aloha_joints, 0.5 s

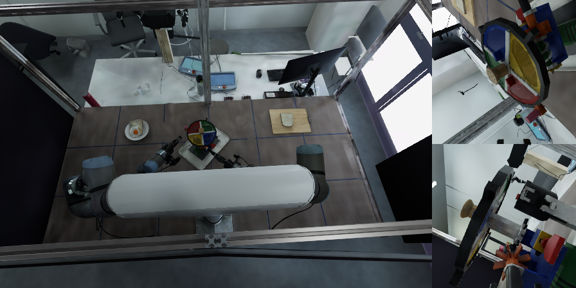R joints 11 -65 102 -178 -55 -108, 417 -29 166, 68 74 1, 33 -29 -90, 42. L joints -24 -94 -127 -142 -61 84, 457 198 366, 78 -47 -41, -5 61 -79, 22. Camera -192 -6 1651, 42 -3 -91, -7 -100 0
[-0.420, -1.649, -2.215, -2.483, -1.067, 1.460, 0.25, 0.197, -1.129, 1.774, -3.103, -0.963, -1.894, 0.48]

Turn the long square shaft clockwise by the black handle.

[-0.420, -1.649, -2.215, -2.483, -1.067, 1.460, 0.25, 0.197, -1.130, 1.772, -3.089, -0.963, -1.891, 0.00]
